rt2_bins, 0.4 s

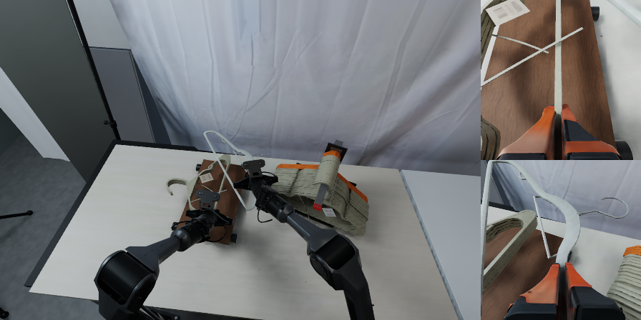R 513 38 161, 80 23 -55, 28 -96 -1, 6. L 369 167 103, 66 -6 -75, -11 -99 -2, 6. Camera -95 46 946, 66 4 -75, 9 -100 2

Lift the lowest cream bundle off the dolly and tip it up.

0 105 156 114 128 134 115 255 103 167 132 152 127 130 255
